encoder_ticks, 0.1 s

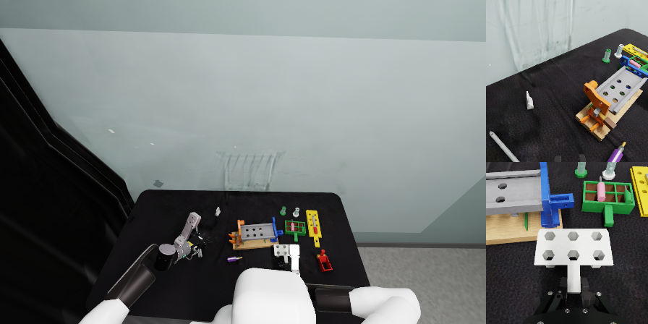R joints 57 51 -107 -124 86 -11 -72, 387 -144 72, 77 3 -64, 5 -100 0, 16. L joints 18 71 -3 -123 -65 34 -2, 432 234 178, 66 -42 -62, -54 -84 0, 23. Camera -79 65 1197, 70 2 -71, 5 -100 3
2695,2624,834,634,3030,1919,1233,16,2258,2852,2010,648,1309,2437,2029,23

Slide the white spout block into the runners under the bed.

2684,2555,854,640,3031,1936,1190,0,2258,2852,2010,648,1309,2437,2029,23
